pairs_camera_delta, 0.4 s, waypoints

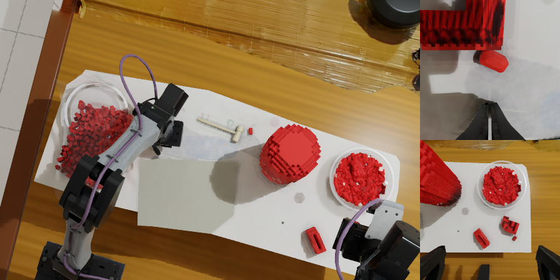R 319 180 1139, 13 -33 94, 96 27 -4, 79. L -117 -6 1486, 5 18 98, 99 12 -7, 2. Camera 1479, 0 -16 -99

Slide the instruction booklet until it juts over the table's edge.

R: position x=+0 y=+0 z=+0 rotation rx=+0.0 ry=+0.0 rz=+0.0 grip=+1 | L: position x=-32 y=+37 z=+0 rotation rx=-2.8 ry=-4.0 rz=-3.7 grip=+1
